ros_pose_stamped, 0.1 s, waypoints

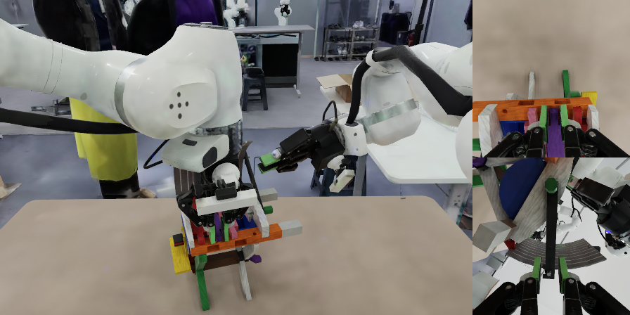R 566 -65 234, -45 88 -16, -53 -11 84, 25. L 403 24 181, 0 0 -100, -30 95 0, 17. Camera -90 -28 567, 90 3 -44, 3 -100 -2
right_pose: {position: {x: 0.5661, y: -0.0652, z: 0.2342}, orientation: {x: -0.372, y: 0.665, z: 0.646, w: 0.027}}
right_gripper: {position: 0.0247}
left_pose: {position: {x: 0.4028, y: 0.0237, z: 0.1809}, orientation: {x: -0.152, y: 0.988, z: 0.000, w: 0.000}}
left_gripper: {position: 0.0168}

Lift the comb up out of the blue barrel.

right_pose: {position: {x: 0.5664, y: -0.0659, z: 0.2345}, orientation: {x: -0.373, y: 0.665, z: 0.646, w: 0.026}}
right_gripper: {position: 0.0243}
left_pose: {position: {x: 0.4029, y: 0.0238, z: 0.1816}, orientation: {x: -0.155, y: 0.988, z: 0.003, w: 0.007}}
left_gripper: {position: 0.0001}
